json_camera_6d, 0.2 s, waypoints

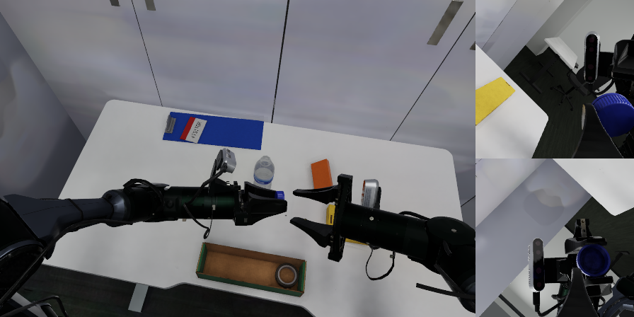R 109 86 602, -84 -17 52, -5 97 23, 47. L 71 81 623, 100 2 8, 7 24 -97, 30. Camera 958, 0 -52 -85
{"right": {"position": [0.109, 0.086, 0.602], "rotation": [0.541, -0.166, 0.825, -0.051, 0.972, 0.228], "gripper": 0.047}, "left": {"position": [0.071, 0.081, 0.623], "rotation": [0.042, -0.970, -0.240, 0.068, 0.242, -0.968], "gripper": 0.030}}

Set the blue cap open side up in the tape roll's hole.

{"right": {"position": [0.095, 0.078, 0.612], "rotation": [0.549, -0.168, 0.819, -0.050, 0.971, 0.233], "gripper": 0.047}, "left": {"position": [0.071, 0.081, 0.622], "rotation": [0.043, -0.969, -0.244, 0.062, 0.247, -0.967], "gripper": 0.019}}
